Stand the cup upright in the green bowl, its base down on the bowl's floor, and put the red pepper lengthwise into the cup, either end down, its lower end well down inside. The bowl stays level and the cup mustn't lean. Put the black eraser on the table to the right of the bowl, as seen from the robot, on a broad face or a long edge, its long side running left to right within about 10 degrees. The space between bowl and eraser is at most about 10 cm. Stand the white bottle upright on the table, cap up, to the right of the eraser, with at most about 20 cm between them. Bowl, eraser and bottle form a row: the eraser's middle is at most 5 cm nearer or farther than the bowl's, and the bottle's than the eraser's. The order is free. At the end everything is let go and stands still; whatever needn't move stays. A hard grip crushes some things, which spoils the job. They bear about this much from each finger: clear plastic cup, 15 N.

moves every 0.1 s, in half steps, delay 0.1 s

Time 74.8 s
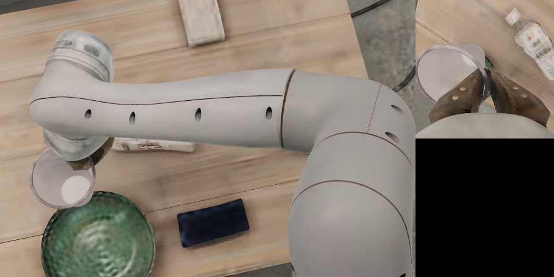C575 R452765309487599490427484433005e536656279

R510504478
R509506475
R509506475
R509506475
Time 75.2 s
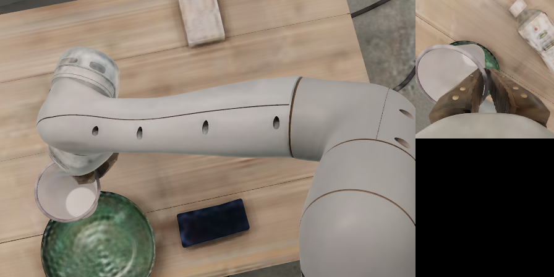C575 R453766304487599490427484433005e538655277

R509506473
R509506473
R509506475
R509506477
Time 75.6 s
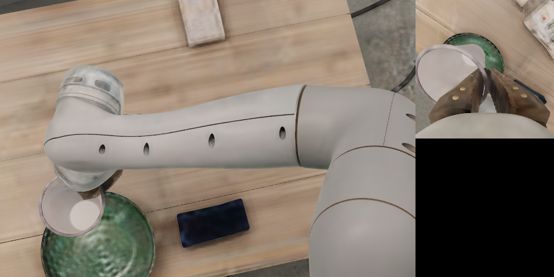C575 R455767298487599490427484433005e540653275

R509508477
R509512477
R509512475
R509512475
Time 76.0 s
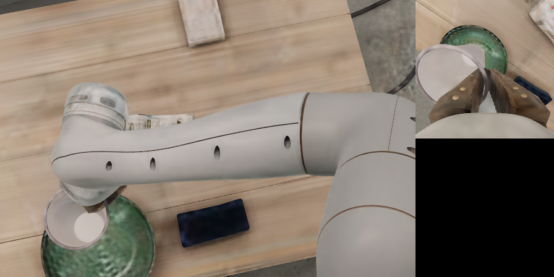C575 R457769293487599490427484433005e541653274

R509512477
R509512475
R505508483
R505512487
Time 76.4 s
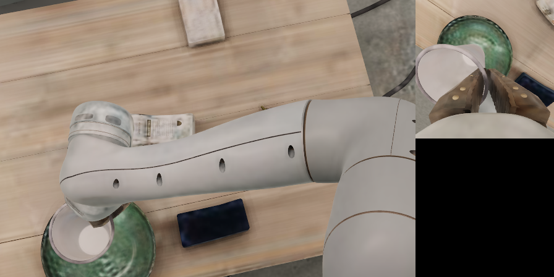C575 R458772289487599490427484433005e542652273

R505520487
R505524483
R505520485
R503522493
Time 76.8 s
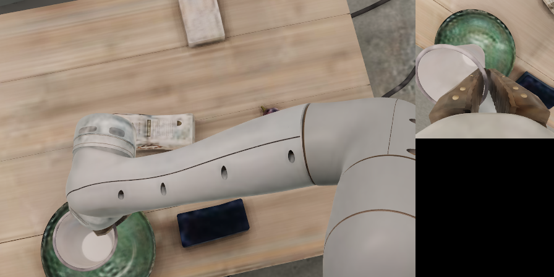C575 R459775286487599491427484433005e542653273

R500528498
R500532498
R500528498
R500524498
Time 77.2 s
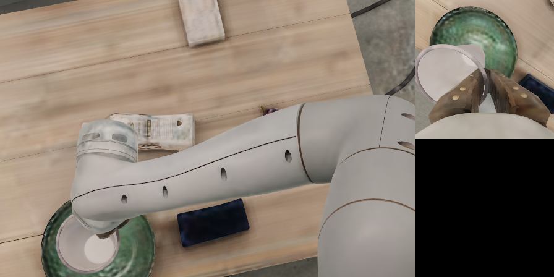C575 R460780286487599491427484433005e541655275

R500516498
R500510498
R500506498498500498525
R498504498498500498525
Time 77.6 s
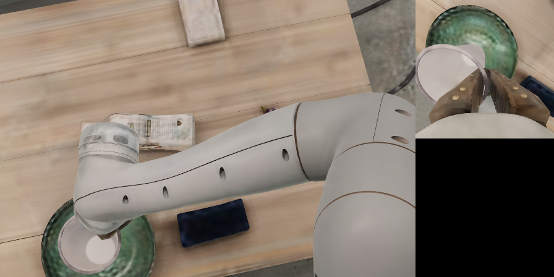C575 R460783286487599491427484433010e541656277

R496502499500500500514
hold
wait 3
R502490500
R504476503
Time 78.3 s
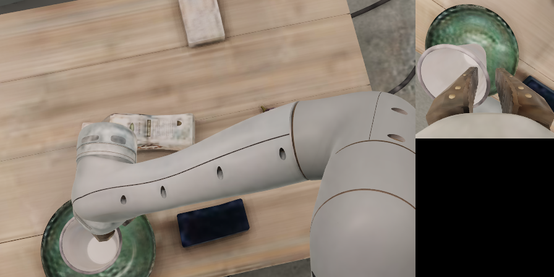C575 R460783285488599490427484433029e540656277

R504476503
R501476504
R501472504
R501468506
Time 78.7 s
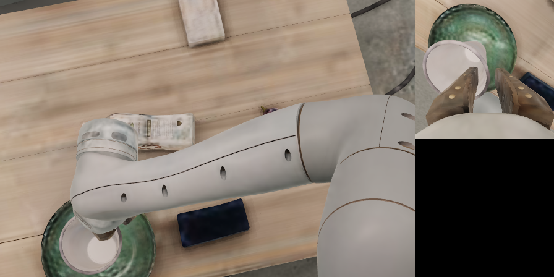C575 R460779286488599490427484433029e542654275

R503468505
R503468505
R503468507
R501480504
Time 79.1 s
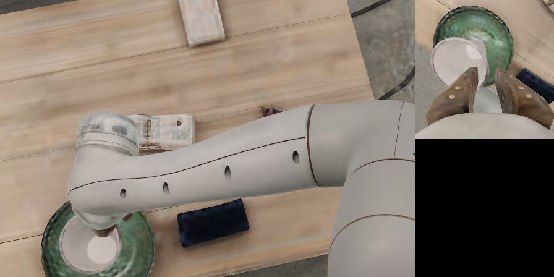C575 R461773286488599490427484433029e543652272

R500490502
hold
hold
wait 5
R511502508498500500540
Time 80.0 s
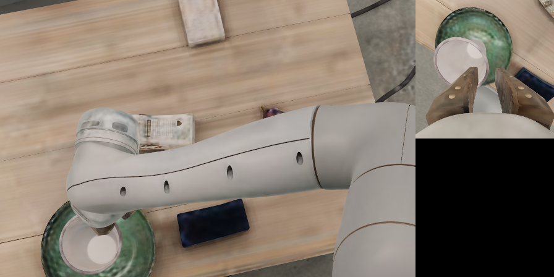C575 R461771287488599490427484433029e544651271

R519504516498500498540
R525506519499500496532
R525506517499498496512
R523506517
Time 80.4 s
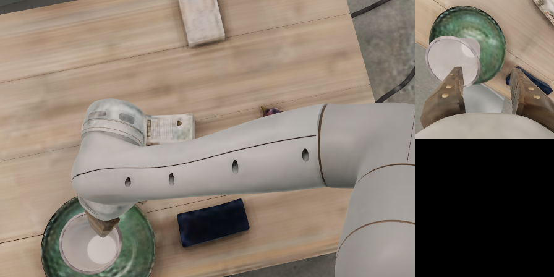C575 R464771289489599490428485432073e545651271

R523506517499500496500
R525506517
R523506519496500497500
R525506519497500495500
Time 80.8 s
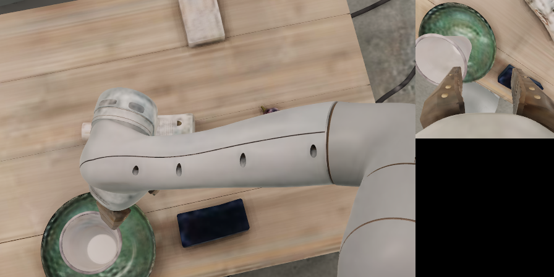C575 R469772293492599489428486432075e546652271

R525508519
R525508517499498496500
R527508518
R523506517499500496500
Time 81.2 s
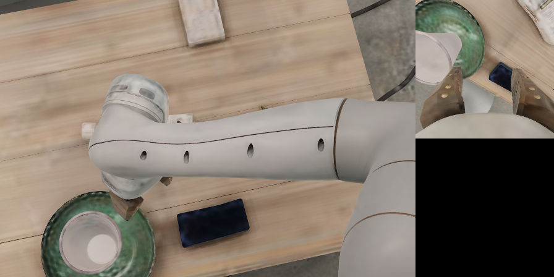C575 R474773297495599488429488431075e548653272

R516504511
R514506511
R520506514498498498500
R525508517497498495500
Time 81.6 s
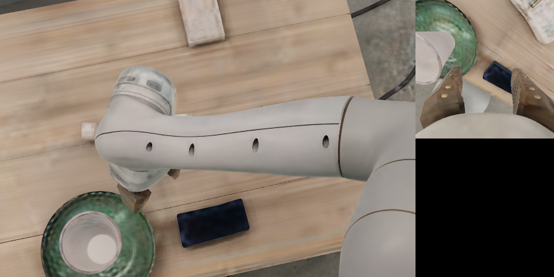C575 R477773299497599487429489431075e548653272

R523508517
R523508517499500496500
R525508517
R525508519499500496500
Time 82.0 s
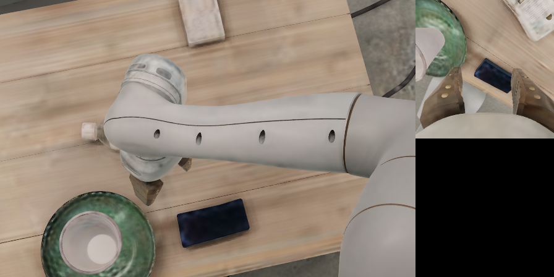C575 R482774303499599486429490430075e549655273

R527508519497498495500
R516506513
R514506511
R520508514498500498500
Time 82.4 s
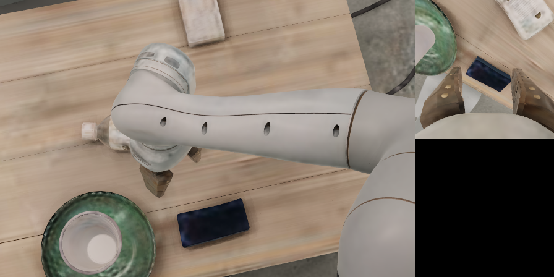C575 R486775306502599485430490429075e550656274

R525508517499500496500
R525508517499498496500
R525508517499498496500
R523510517
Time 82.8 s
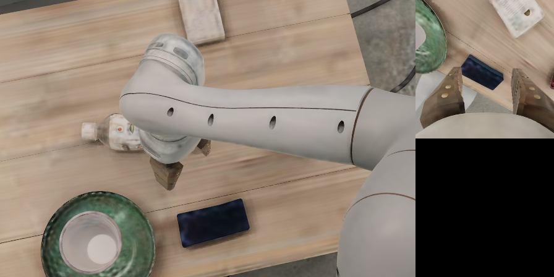C575 R491776309504599484430491429075e550657275

R523510517499500496500
R527510518497500495500
R516506513
R514508511498500498500
